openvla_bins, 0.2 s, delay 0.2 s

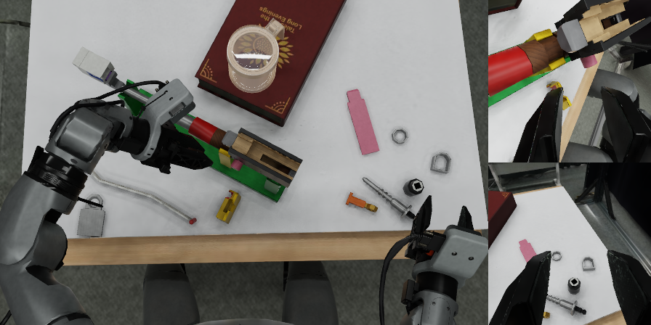R 271 62 741, 29 -82 49, 95 30 -6, 44. L -62 -10 807, 75 23 62, 42 56 -71, 29. Camera 952, 0 -18 -98

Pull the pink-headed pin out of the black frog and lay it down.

128 128 128 128 128 128 138 130 131 130 113 135 106 88
